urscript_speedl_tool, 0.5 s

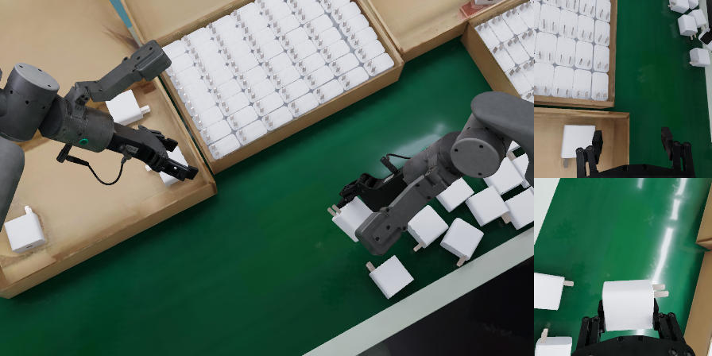R 139 975 247, -48 86 -15, -72 -30 62, 49. L -135 955 329, 67 75 -1, 50 -46 -74, 70. Camera 1097, 0 96 30, 100 0 0

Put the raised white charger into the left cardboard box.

speedl(in_tool([0.070, 0.104, -0.007, -0.70, 0.74, 0.34]), a=5) # right
rq_move(238) # right
speedl(in_tool([0.033, 0.130, 0.000, -0.70, 0.72, -0.51]), a=5) # left
rq_move(0) # left
